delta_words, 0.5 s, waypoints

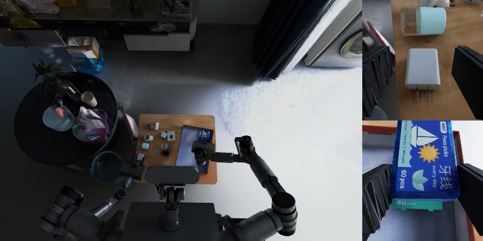R 182 1443 396, 17 75 64, 98 -8 -18, 55. L -268 1474 274, 18 59 79, 97 1 -23, 56. Camera 1529, 1 94 35, 100 -1 0

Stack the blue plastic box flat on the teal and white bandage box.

R left 3 down 17 tipaway 0 close 41 L down 27 tipaway 0 close 1
